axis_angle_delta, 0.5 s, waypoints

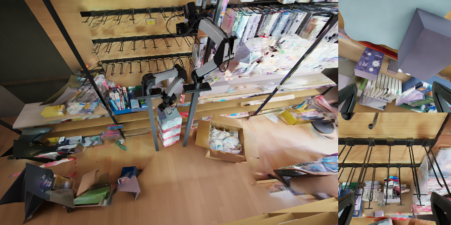R 274 -132 806, 83 -1 -55, 0 -100 2, 98. L 134 46 159, 42 1 -91, -42 89 -19, 97. Camera -742 163 1234, 59 -11 -80, -18 -98 0

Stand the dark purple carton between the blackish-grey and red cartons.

right position: 0.0 0.0 0.0; rotation: 0.69 -0.57 -0.45 0.1
left position: -3.9 4.0 -1.0; rotation: 0.46 0.44 -0.77 19.3; gripper: 9.8
